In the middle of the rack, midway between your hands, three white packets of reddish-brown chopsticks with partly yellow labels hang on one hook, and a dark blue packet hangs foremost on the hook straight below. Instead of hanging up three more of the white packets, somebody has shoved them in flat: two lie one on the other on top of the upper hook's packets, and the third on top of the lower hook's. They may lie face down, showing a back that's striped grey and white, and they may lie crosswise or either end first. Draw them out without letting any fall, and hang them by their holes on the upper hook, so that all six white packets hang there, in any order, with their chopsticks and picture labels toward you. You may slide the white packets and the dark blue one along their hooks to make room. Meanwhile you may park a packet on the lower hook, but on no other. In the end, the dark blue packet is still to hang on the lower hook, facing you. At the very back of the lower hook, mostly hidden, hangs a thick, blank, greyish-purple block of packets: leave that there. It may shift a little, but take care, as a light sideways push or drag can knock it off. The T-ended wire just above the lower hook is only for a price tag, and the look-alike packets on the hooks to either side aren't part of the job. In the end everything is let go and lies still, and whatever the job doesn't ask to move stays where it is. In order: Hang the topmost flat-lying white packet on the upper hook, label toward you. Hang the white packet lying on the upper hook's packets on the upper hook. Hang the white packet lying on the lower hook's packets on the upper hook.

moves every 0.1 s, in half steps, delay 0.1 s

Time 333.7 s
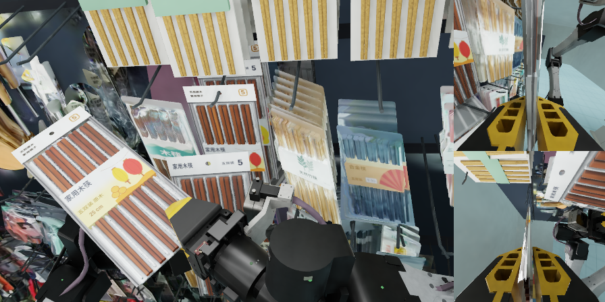C541 R459599333426485565496598518009 L463645352600497494493479402009

R466546472553464490492 L522484522464506492492
R470548467555462492492 L513480538471502499492
R475552464555462492492 L504476544480500502492
R479554461555462492492 L495462540492500499492
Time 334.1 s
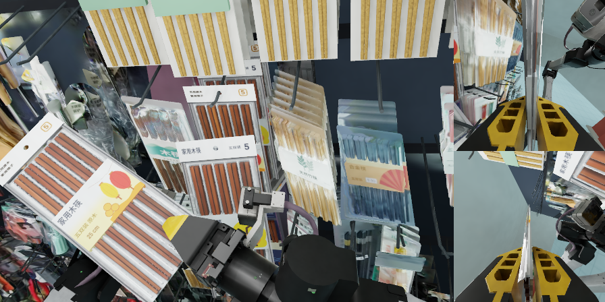C541 R457604333420472553493592538009 L467644355599494491489466407009

R482556457554462494492 L490456522
R486554456550464495492 L491462506505500495492
R487546460537470493492 L492468499508500497492
R490540465531476492492 L492472501506500497492
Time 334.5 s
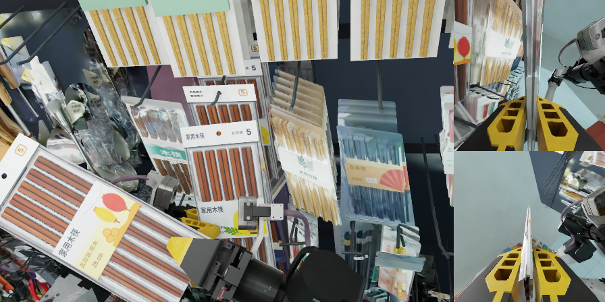C541 R457611330415461535487580558009 L467642359599494491489461409009

R495534470526480495492 L492472503508498497492
R500532478524486498492 L495474505506498497492
R499530482520488498492 L495474505508496497492
R499530486518490497492 L495474505508496497492
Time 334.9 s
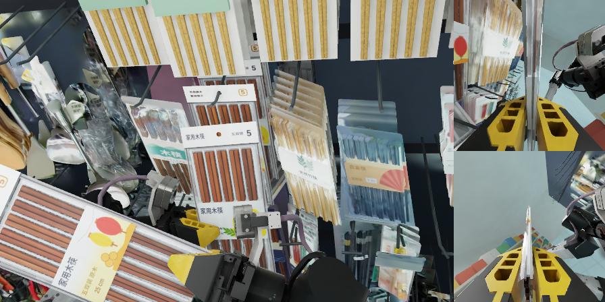C541 R456615326412458520481571568009 L467642359599494489488461409009

R500532490516492497492 L495474505508496497492
R502532489516492499492 L495474505508496497492
R503528491512494498492 L495474505508496497492
R499524494508496497492 L495478507506496497492
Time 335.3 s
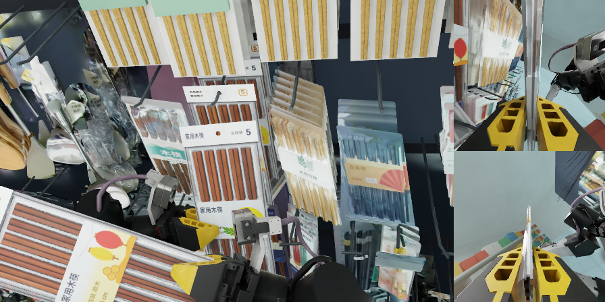C541 R457617325411457513479566572009 L467641359599493489487461409009

R499518496 L495484507504496497492
R500514500 L495484507
R501514504 L495484505506496497492
R501514506 L495484505506498499492
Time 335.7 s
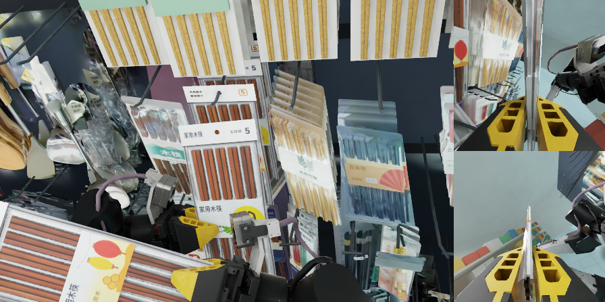C541 R456618323410458510477565573009 L467641359599493489488461409009

R501514506 L495484505506498499492
R501514508 L497484505506498497492
R501512508 L497486505
R501512508 L497488505
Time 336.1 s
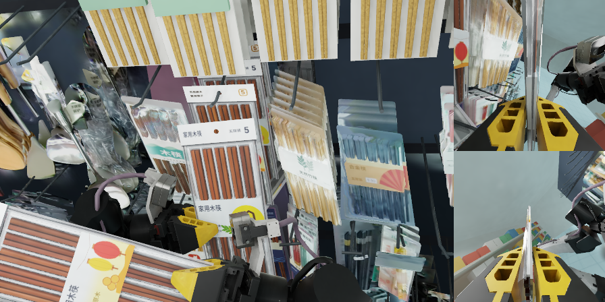C541 R456618323410458509477565573009 L467640359599493489487462408009

R501512506 L497490505
R501512508 L497490505
R501512508 L497490507
R501512508 L497490505
R501512506 L497490505
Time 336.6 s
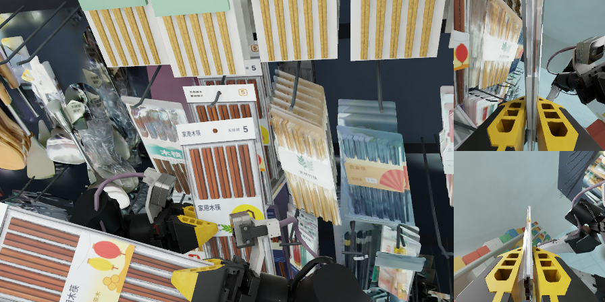C541 R456618323410458509477565573009 L467640359599493489487463408009

R501512508 L497490505
R501510506 L497490505
R503508506 L498490502
R503508506 L498490502
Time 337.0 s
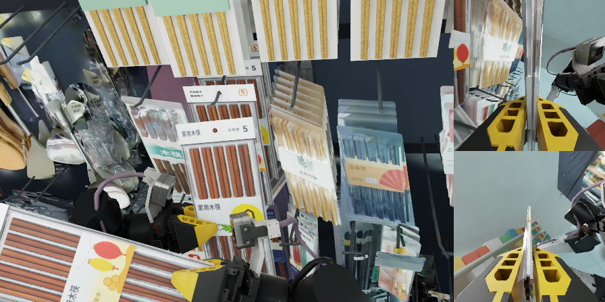C541 R456618324410458510477565573009 L467640359599493489488463408009

R501510506 L498490502
R501510506 L498490502
R501508506 L498490502
R501508506 L498490502
R501508506 L498490502
R501508506 L498494502
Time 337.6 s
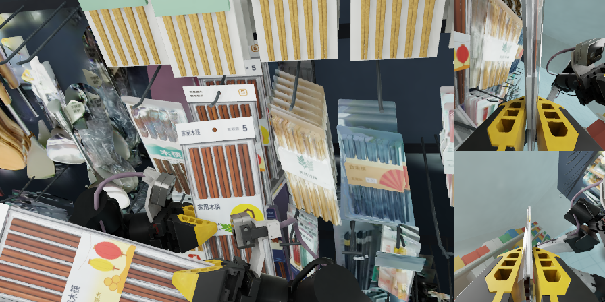C541 R456619324410458510477565573009 L466639359599492490487463408009

R501508506 L498496502
R501508506
R501506506
R503502504
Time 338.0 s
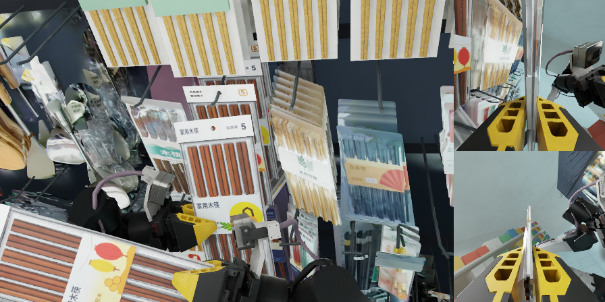C541 R456620324410458510478565573009 L466639359599492490488464408009

R503500504
hold
R501500504
R501500504
R501500504 L497498507
R501500504 L496496513498500502492
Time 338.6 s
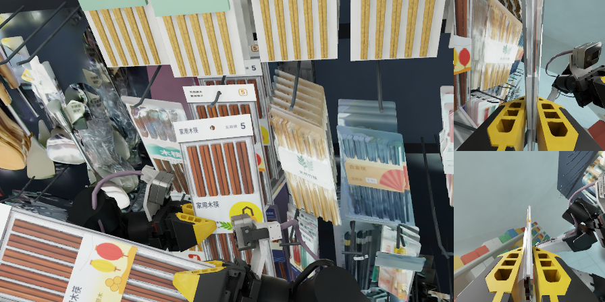C541 R457619324410458510478564573009 L466639359599492490488464408009

R501500504 L495494515
R501500504 L494494513
L495498505
L499496504
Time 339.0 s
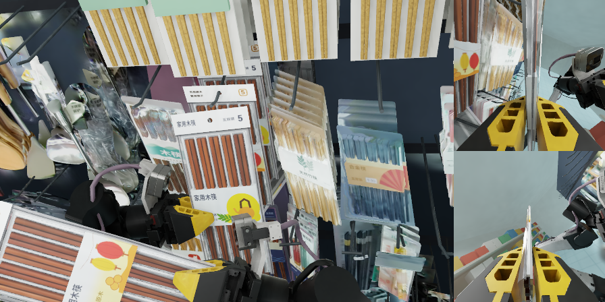C541 R457619324410457511478564573009 L465638363599493492489464407009

L501494506
L501496506
L501498508
L500496510
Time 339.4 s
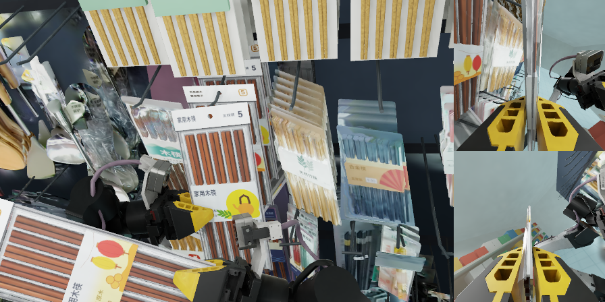C541 R457619324410457511479564573009 L465637364599493491489463408009

L501496508
hold
hold
hold
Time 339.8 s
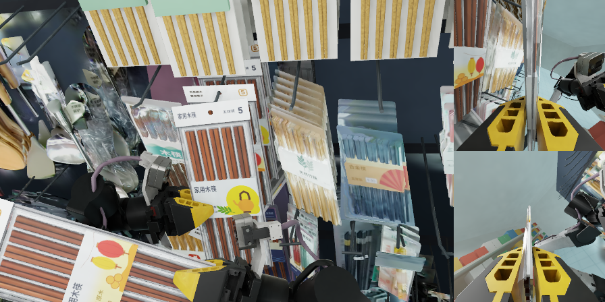C541 R457619324410457511479564573009 L465636365599493491489463408009

hold
L500500502
L499500508
L498500513
L499500514
L501500514
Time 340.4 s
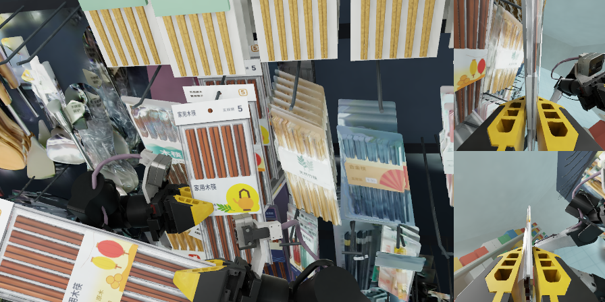C541 R457619324410457511479564573009 L465636367599493490488464408009

L502502514
L502502510
L502504512
L501504514
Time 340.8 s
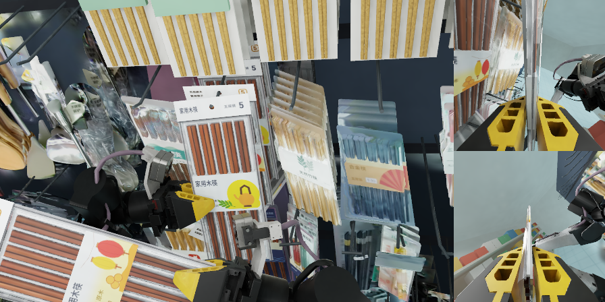C541 R457619324410457511479564573009 L466636369599493490488463408009

L501508516
L503510518
L502508510
L501506506
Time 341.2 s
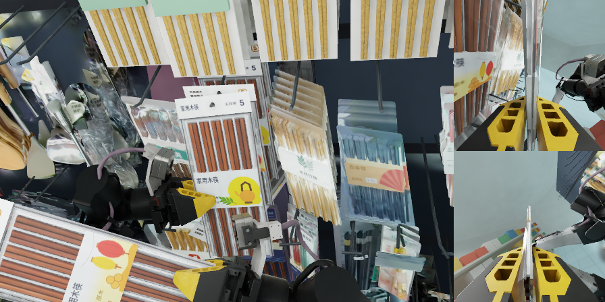C541 R457619324410457511479564573009 L466637371599493490488464408009

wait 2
L502506510502498502492
L503510516
L504514522504496501492
L504516524506496499492
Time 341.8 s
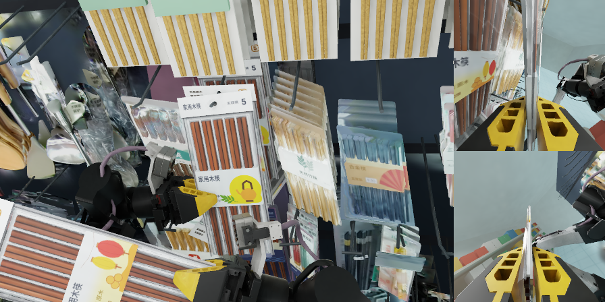C541 R457619324410457511479564573009 L467638373599493490488463408009

L505512526508496499492
L503512528504496501492
L503510528
L503504526504496501492
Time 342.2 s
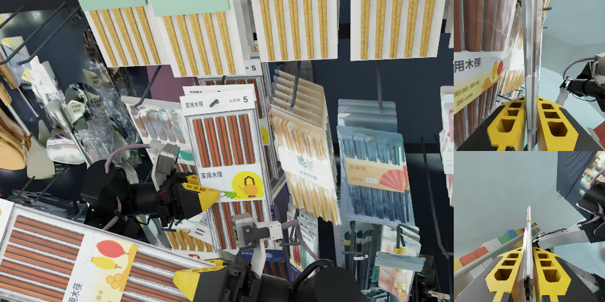C541 R457619324410457511479564573009 L467639377599493492490466407009

L503504516
L501504516
L501504516
L501506518502496502492
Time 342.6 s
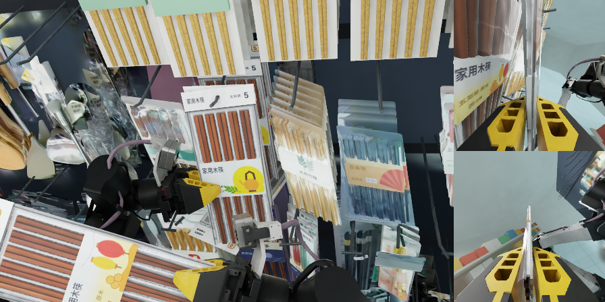C541 R457619324410457511479564573009 L468639379599494492490466406009

L503506518
L504504520
L502506520
L501506516
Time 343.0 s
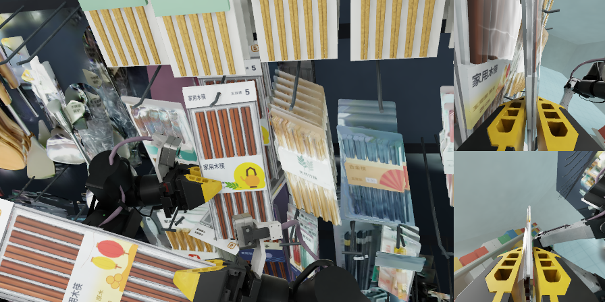C541 R457619324410457511479564573009 L468639382600494493491467406009

L500506510
L501506506
L501504506
L499504506
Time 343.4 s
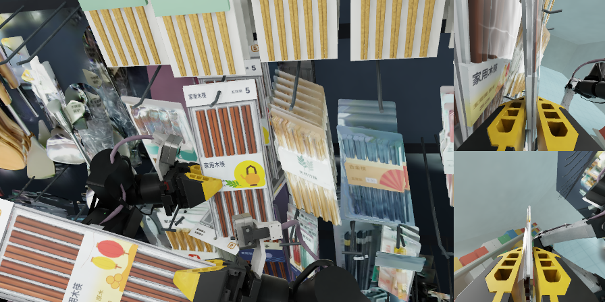C541 R457619324410457511479564573009 L468640382600494493491467406009

L499504506
L501504506
L501504506
L501504506
L501504506
L501504506
L499504504
L499504504
L501504504
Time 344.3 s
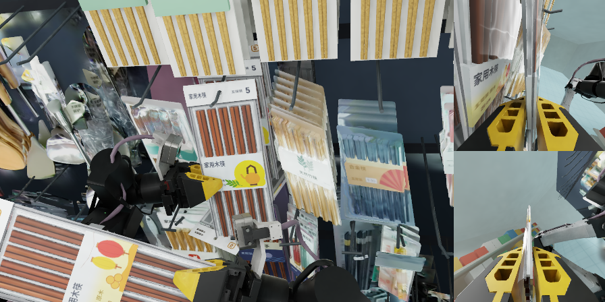C541 R457619324410457511479564573009 L468640383600494493491468406009

L500504502
L500504502
L500504502
L500504502
L500504502
L500504502
L500504502
L500504502
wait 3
L500504502500500502514
L500502502500500502510
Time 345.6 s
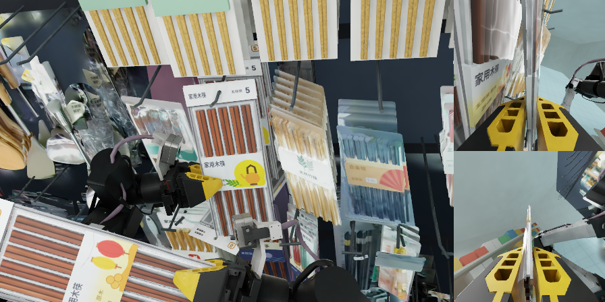C541 R457619324410457511479564573009 L468640383600494493492468406010

L500502500500500500506
L500496498
L499496496
hold
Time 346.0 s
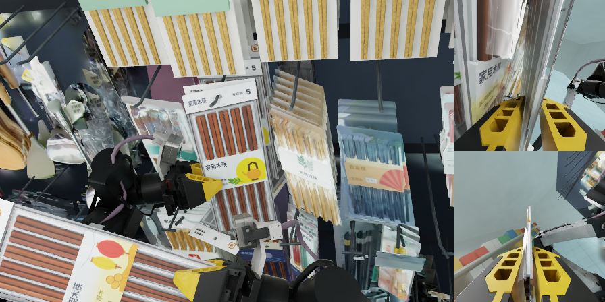C541 R457619324410457511479564573009 L468640384600495494493468406018

L499498496
L487500496500496500500
L475500498500492500500
L459500497500484498500
L448502491502480498500
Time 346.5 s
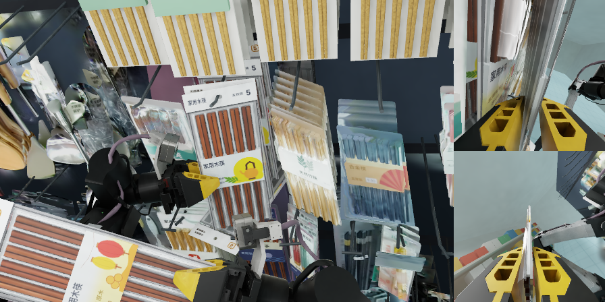C541 R457619324410457511479564573009 L466640385600495499497468405018

R508498513505508503492 L444504480497476494500
R517496525507514505492 L442504472492476489500
R527494540511522506492 L451504454486480478527
R532494543513526506492 L461504440479486471527
